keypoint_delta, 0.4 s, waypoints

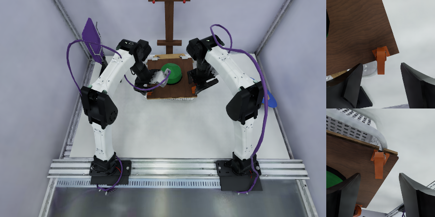R 132 671 476, 12 99 7, 37 2 -93, 64. L -104 671 474, 35 93 -10, -33 2 -94, 63. Camera 842, -3 88 47, 100 4 0

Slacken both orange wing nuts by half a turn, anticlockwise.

R505505505506501492499498499 L500504503504496490508499498
